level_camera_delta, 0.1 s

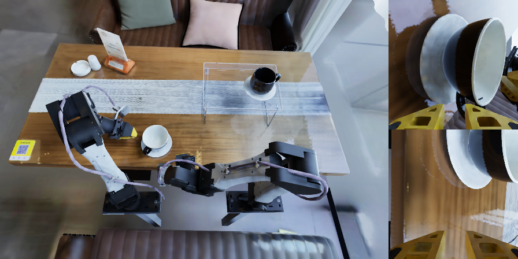R -37 810 294, -35 66 67, -5 -72 69, 15. L -225 801 399, 82 57 -7, 55 -81 -18, 15. Camera 873, 2 88 47, 100 -2 0

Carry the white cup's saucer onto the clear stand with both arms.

R470500505512488491500 L480527496487485505501
